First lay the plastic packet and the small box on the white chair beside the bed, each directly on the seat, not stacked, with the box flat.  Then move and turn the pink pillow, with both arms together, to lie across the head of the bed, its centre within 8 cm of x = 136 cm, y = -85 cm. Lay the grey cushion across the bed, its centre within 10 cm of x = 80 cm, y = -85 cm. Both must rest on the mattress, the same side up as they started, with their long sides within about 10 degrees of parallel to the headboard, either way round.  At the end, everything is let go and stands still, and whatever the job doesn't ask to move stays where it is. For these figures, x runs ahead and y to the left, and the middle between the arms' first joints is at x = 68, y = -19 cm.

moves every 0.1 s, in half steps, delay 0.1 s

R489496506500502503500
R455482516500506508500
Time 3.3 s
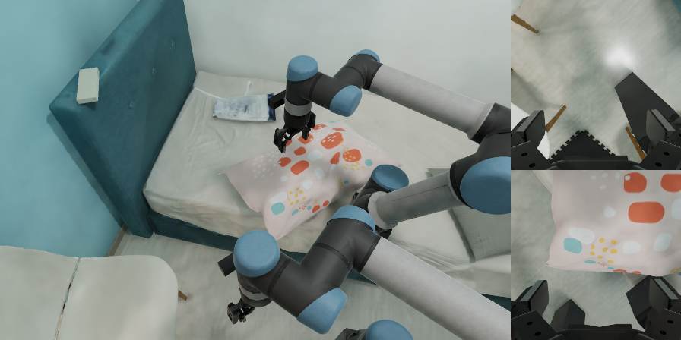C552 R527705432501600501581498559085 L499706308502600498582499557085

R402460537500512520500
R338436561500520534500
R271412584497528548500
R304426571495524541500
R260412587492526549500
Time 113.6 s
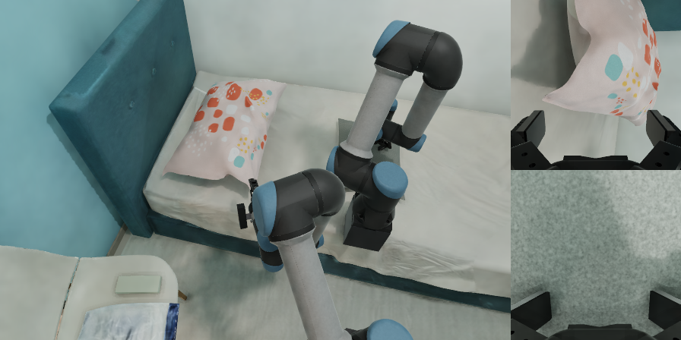C552 R628804510501600500597499477085 L493772436480538590492407537085

R450504518499504501500
R450504518
R449504516
R450504515500504500500
R450504515
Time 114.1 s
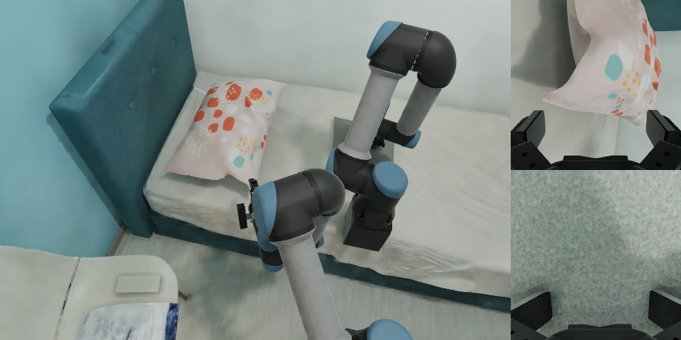C552 R621804513500600500597500475085 L493772436480538590492407537085

R450504515
R449504516499504501500
R449504516
R449504516
R450504515499504501500
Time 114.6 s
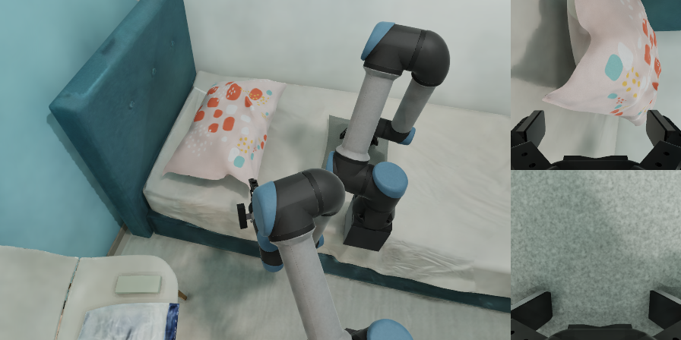C552 R614804515500600500596500474085 L493772436480538590492407537085

R450504515
R450504515
R449504516500504500500
R449504516
R449504516
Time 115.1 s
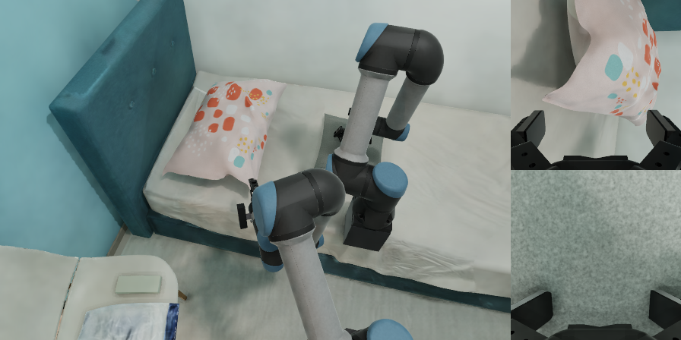C552 R607804518500600500596500472085 L493772436480538590492407537085

R450504515499504501500
R457504511
R465504510
R474504505
R483506503
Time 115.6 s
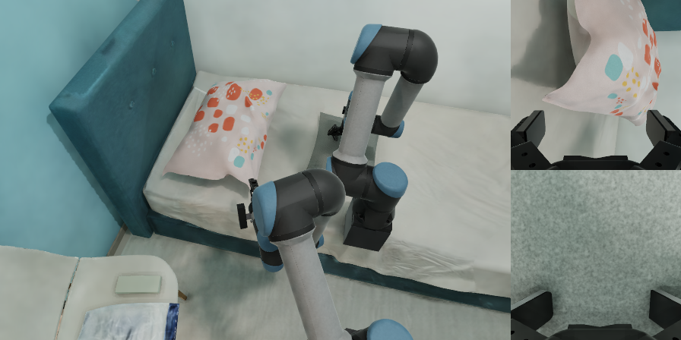C552 R601804520500600500595500470085 L493772436480538590492407537085

R490494501
R493482499
R494470500
R494460500
R494456500
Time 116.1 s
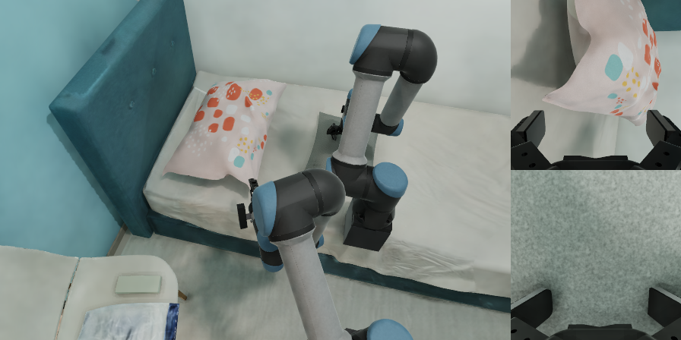C552 R600802520500600500595500470085 L493772436480538590492407537085

R497452500
R497452500
R497452500
R497452500
R499450501
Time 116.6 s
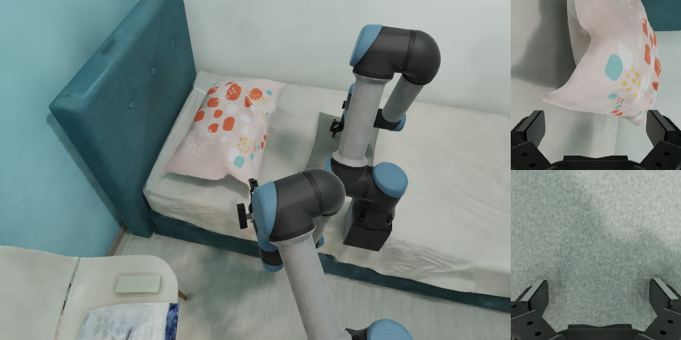C552 R600796520500600499595500470085 L493772436480538590492407537085

R497450503
R497452503
R497464503
R497476503
R497486503
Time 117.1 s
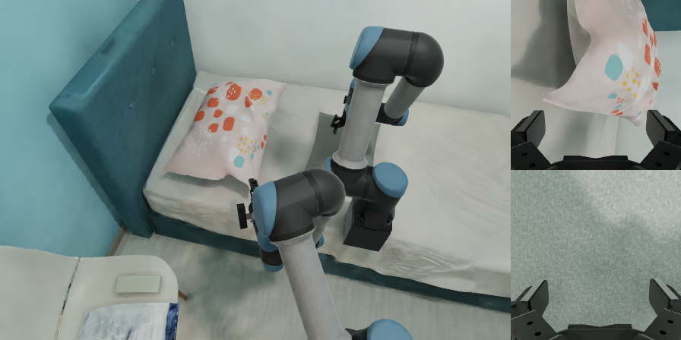C552 R600788520500600499595500470085 L493772436480538590492407537085

R497492503
R499496501
hold
hold
hold
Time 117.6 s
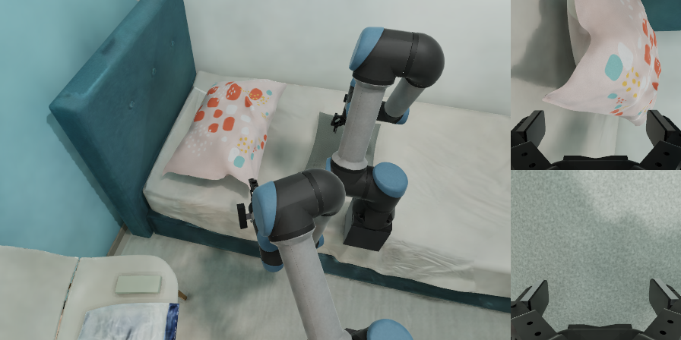C552 R600787520500600500595500470085 L493772436480538590492407537085

hold
hold
hold
hold
hold
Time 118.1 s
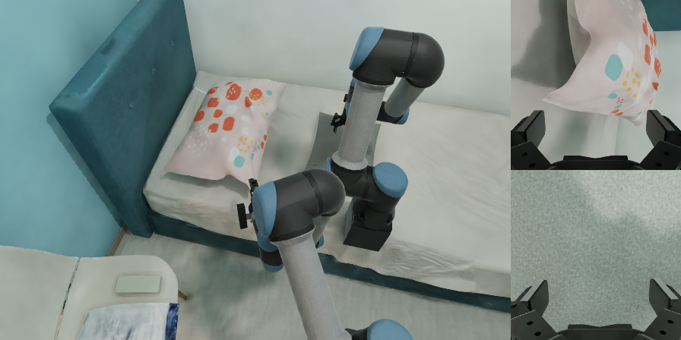C552 R600787520500600500595500470085 L493772436480538590492407537085

hold
hold
hold
hold
hold
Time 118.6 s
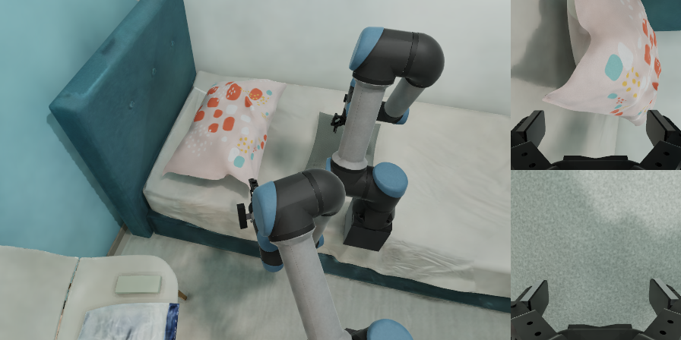C552 R600787520500600500595500470085 L493772436480538590492407537085

done
